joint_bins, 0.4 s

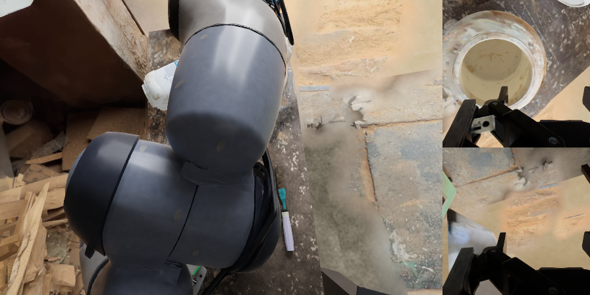R joints -2 -62 -8 -158 -5 125 -5, 349 -361 408, 47 -1 -88, 1 100 0, 88. L joints -50 34 50 -87 -16 114 25, 689 220 270, 8 19 -98, 42 89 21, 88. Camera 199 99 855, 21 18 -96, 23 -97 -13

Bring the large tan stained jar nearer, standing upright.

128 128 128 128 128 128 128 255 131 133 123 115 124 146 131 255
